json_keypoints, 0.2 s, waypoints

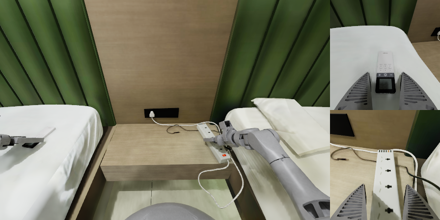R 672 -297 48, 69 15 -71, 21 -98 0, 103. L 488 641 234, 71 -8 -70, -11 -99 0, 84. Base. Camera 38 24 690, 84 -1 -55, -1 -100 0
{"right": {"points": [588.6, -314.9, 133.0, 658.9, -237.2, 48.2, 684.6, -357.2, 48.3]}, "left": {"points": [402.8, 650.3, 318.8, 481.9, 589.2, 234.5, 493.5, 692.5, 234.5]}, "base": [0.0, 0.0, 0.000]}

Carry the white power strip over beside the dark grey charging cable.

{"right": {"points": [602.5, -314.4, 118.6, 672.7, -234.7, 35.0, 698.9, -356.0, 33.5]}, "left": {"points": [378.8, 656.1, 374.7, 456.6, 593.9, 289.6, 468.9, 698.3, 289.4]}, "base": [-0.8, -0.2, 0.000]}
